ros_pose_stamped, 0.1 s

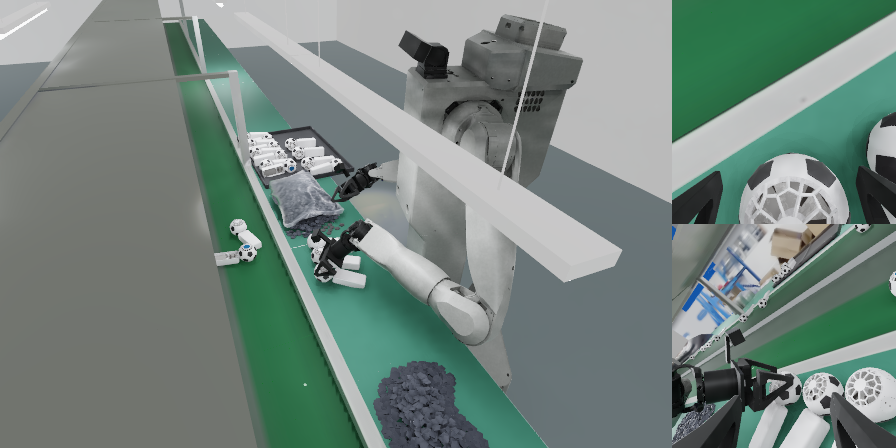R 323 -214 189, 73 68 -9, 44 -57 -69, 55. L 410 26 66, 63 -19 -75, -30 -95 -1, 80. Camera 471 1087 965, -9 -82 -56, -99 11 0
right_pose: {position: {x: 0.3226, y: -0.2141, z: 0.1887}, orientation: {x: -0.739, y: 0.008, z: -0.488, w: 0.464}}
right_gripper: {position: 0.0547}
left_pose: {position: {x: 0.4099, y: 0.0264, z: 0.0655}, orientation: {x: 0.925, y: -0.145, z: 0.347, w: 0.047}}
left_gripper: {position: 0.0804}

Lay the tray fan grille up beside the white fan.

right_pose: {position: {x: 0.3227, y: -0.2139, z: 0.1888}, orientation: {x: -0.739, y: 0.009, z: -0.488, w: 0.464}}
right_gripper: {position: 0.0558}
left_pose: {position: {x: 0.4241, y: 0.0345, z: 0.1083}, orientation: {x: 0.909, y: -0.137, z: 0.390, w: 0.053}}
left_gripper: {position: 0.0824}
